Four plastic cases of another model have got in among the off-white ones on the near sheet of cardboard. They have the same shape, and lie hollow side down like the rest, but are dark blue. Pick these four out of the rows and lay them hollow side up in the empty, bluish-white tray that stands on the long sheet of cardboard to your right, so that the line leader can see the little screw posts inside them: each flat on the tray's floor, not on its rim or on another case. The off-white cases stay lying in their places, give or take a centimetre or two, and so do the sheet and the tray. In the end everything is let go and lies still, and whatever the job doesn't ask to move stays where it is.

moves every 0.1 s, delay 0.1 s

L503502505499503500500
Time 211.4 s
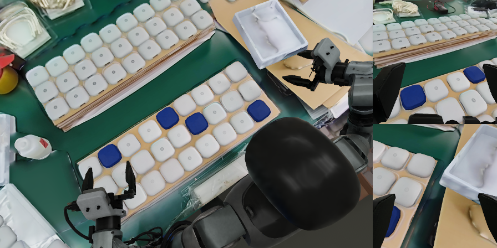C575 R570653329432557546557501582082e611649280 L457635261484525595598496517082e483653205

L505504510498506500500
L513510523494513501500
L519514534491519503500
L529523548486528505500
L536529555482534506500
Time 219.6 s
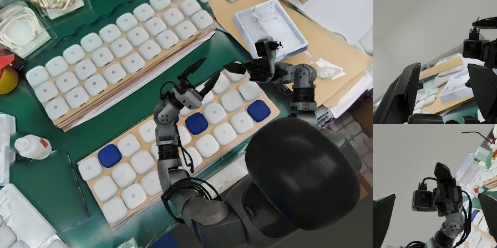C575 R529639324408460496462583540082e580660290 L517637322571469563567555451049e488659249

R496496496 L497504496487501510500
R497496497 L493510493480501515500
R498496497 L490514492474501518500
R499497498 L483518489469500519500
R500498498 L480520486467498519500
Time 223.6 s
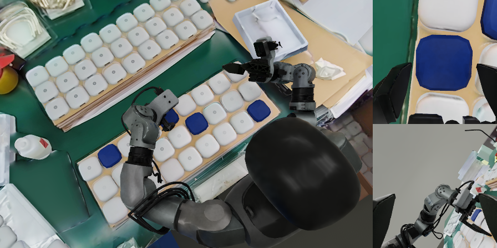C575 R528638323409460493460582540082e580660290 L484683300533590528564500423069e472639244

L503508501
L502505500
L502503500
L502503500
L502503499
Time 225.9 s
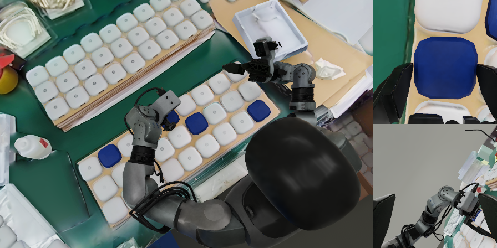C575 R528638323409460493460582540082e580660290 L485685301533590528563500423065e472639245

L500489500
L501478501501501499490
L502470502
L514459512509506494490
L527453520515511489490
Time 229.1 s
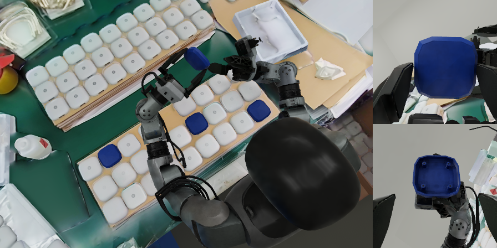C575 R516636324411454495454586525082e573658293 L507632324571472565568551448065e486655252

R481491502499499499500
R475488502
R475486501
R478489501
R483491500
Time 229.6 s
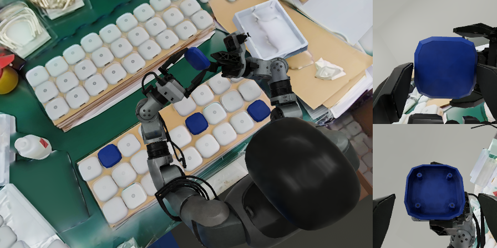C575 R508632324411455494455586524082e568656294 L508631324571471564568551448065e486655252

R487493500
R493495500e500498502
R497497501e503498502
R499499500499499501467
R498500499499499500467
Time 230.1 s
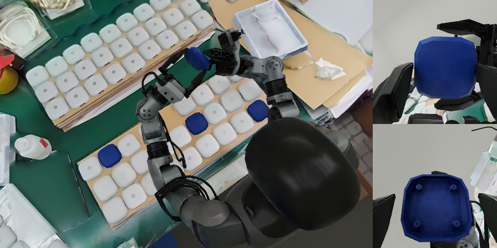C575 R504630325411455495455586524069e566655295 L508632324571472564568551447065e486655252

R499499499499499500480
R499500500500500499486
R499500500500500499486
R499500499500500500486
L500499500501500500514
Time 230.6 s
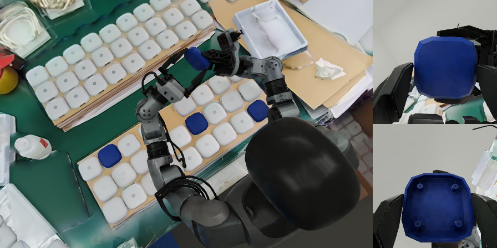C575 R504630325411454495455586523065e566655295 L508632324571472565568550447065e486655252

L500499500501500500511
L500500500500500500507
L500502501
L500502501
L500502501
R504501503 L495504497
R509503506 L491506494
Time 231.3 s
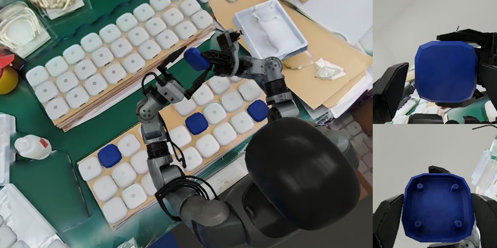C575 R504630325411455495455586523065e567655295 L508631323571471564568552448075e485655250

R518509514501501495490 L485513484494501502500
R524514521502504489490 L481519477489502505500
R523517527504508478490 L495528478477503512500
R518516530506512470490 L511531483468505517500
R520517536508516464490 L519538483461504520494
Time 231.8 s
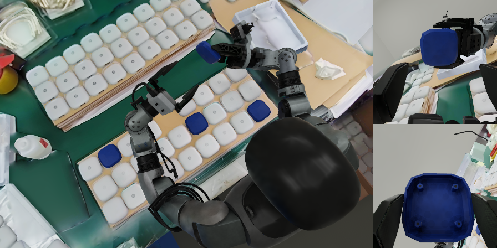C575 R512636335403477502479592532065e574650300 L503639315575495566559548436075e479653243

R524515538509518463490 L518543481458502521495
R531515542510519462490 L510548476458498523500
R535517543510520462490e518473513 L504550473458495524500
R542520546510521461490e520472511 L496553469460492524500
R541524543508521463490 L491554466461491524500
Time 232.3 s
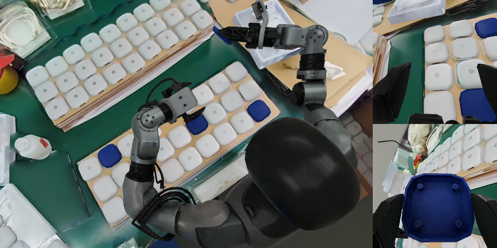C575 R524644353410532530543579544065e579641306 L509657305565556550547521415070e472643239

R546522545509522464490 L486548469467490521500
R553526546510523463490 L485540473473491519500e501495509
R559525546510524463490 L486529481481492514500
R560526543510524464490 L488520488488493510500
R554520537509521469490 L491510495494495505500
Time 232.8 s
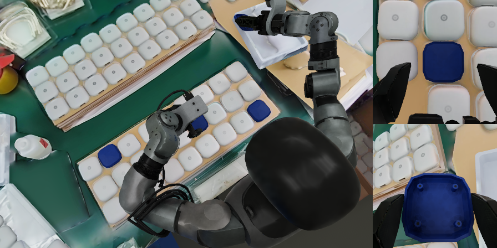C575 R541654370446561558584541535065e582634308 L506672294546584530552502414070e471638242

R549516532509519474490 L494505498497497503500
R537508523507514482490 L495501501499497502500
R527504517505510487490 L495501502
R515500509503505493490 L496501502
R510498506502503497490 L496500502
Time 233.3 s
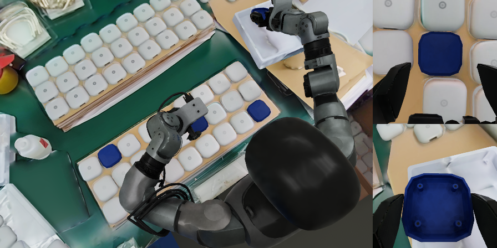C575 R556661381479567572598510519065e581632309 L505674293543586527553500415070e471638243

R506497503 L496500502
R505497502 L496500502
R505497502 L496500502
R505497502 L496500502
R505497502 L496500502
R505497503 L496500502
R505497502 L496500502
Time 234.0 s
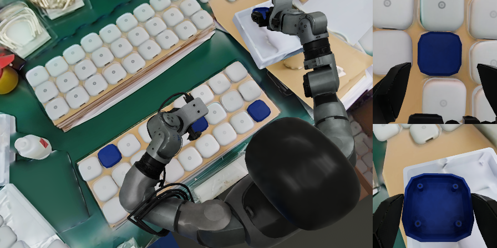C575 R556662381480566572598510519065e581632309 L505674293543586527553500415070e471638243

R505497502 L496500503
R505496502 L497500502
R505496502 L498500501
R504496502
R505496502
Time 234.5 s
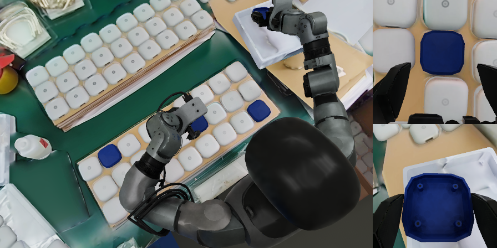C575 R556662381480566572598510519065e581632309 L504674293542587527554501416070e471639243

R503502503501500499490 L500506501500500499500
R502508504500498499490 L501512502500501499500
R502521505500497499490 L506519505
R503531505499496499490 L509525506500502501500
R503527505 L508522505
R508522502 L505517504
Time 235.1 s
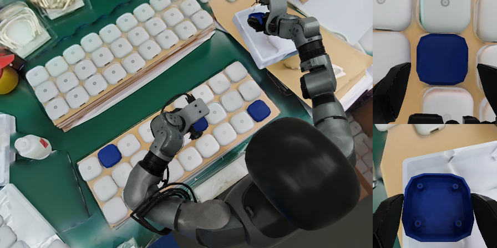C575 R555671381475568569596511524065e580634309 L507681295543586526552500415070e473642244

R506513502 L504513503
R506510502 L504512503
R505504503 L502508502
R506501502 L501504501
R505499502
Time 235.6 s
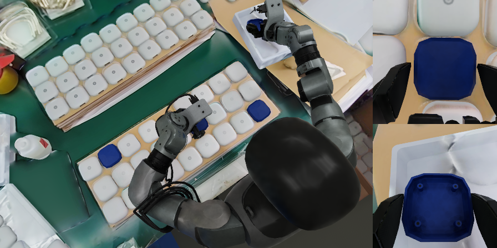C575 R556676381475567570596511525065e579636308 L509685296543587526552500415070e474644245

R505498502
R504497502501501499514 L500501500500500500479
R504497502 L500501499500500500479
R504497502 L500501499500500500485
R504498502501501499492 L500501499500500500485
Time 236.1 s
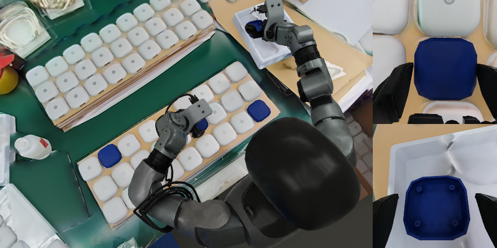C575 R556676381475567570596510524077e579636308 L509685296542587527553500415065e474644245

R504498502501501499491 L500501499500500500485
R505498502501501499494
R504498502
R504498502
R504497502
R504492502 L500496500
R503487502 L500491500
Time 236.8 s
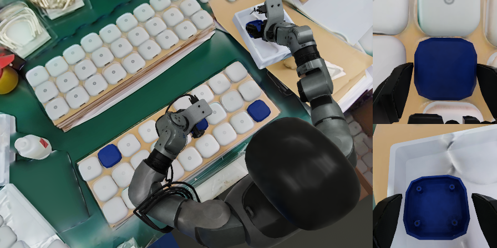C575 R556676381475567570596510525068e580636308 L509685296542586527553501415065e474644245

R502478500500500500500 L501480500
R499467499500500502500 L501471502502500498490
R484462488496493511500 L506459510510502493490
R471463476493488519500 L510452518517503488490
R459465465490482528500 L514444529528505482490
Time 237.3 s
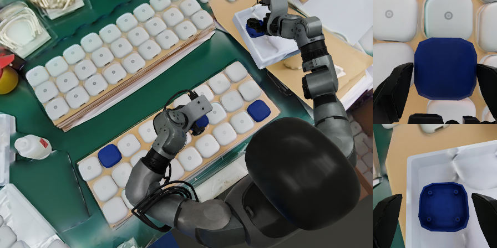C575 R552665378465568565593519530068e582633308 L509673299547582534552506415065e474643245

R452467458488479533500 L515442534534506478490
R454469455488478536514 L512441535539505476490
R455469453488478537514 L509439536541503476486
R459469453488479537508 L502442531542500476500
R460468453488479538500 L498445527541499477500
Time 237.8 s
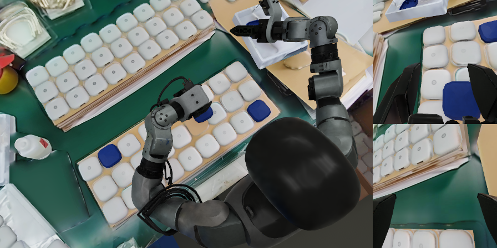C575 R532653357419548533558567546081e585637307 L515651313570535563554532422049e477650243

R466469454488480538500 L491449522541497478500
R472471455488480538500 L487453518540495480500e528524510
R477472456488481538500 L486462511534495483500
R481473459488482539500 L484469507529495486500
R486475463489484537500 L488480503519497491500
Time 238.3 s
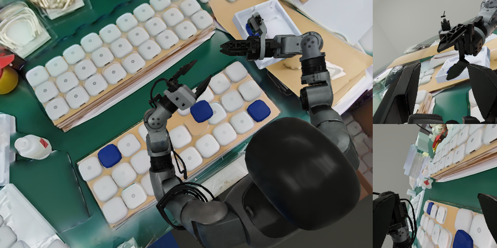C575 R519643335400499499499593536081e583646303 L510634320567477571571549450049e487660245

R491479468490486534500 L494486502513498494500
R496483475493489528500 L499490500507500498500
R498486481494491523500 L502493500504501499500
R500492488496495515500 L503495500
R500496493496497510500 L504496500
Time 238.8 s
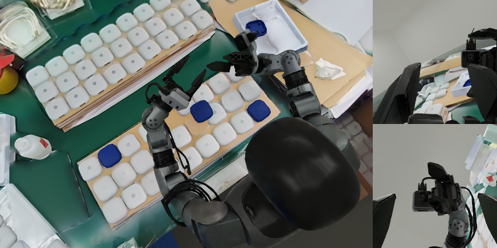C575 R517636324411458485455587519081e579652299 L508631321563467570575551457049e489661247

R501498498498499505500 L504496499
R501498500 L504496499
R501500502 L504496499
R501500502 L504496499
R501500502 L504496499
